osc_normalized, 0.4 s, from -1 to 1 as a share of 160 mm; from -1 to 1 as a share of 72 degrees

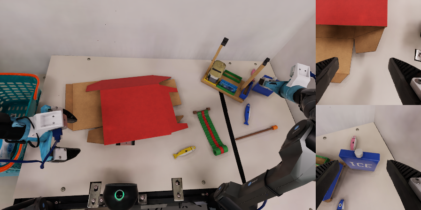R 425 -587 104, 69 -24 -68, -33 -94 0, 91. L 221 200 89, 16 -59 -79, -98 -19 -5, 92. Camera 2 -1 711, 47 -12 -88, -5 -99 10

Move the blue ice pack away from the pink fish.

[-0.001, 0.001, 0.003, 0.000, 0.000, 0.000, -1.00, 0.000, 0.000, 0.000, 0.000, 0.000, 0.000, -1.00]
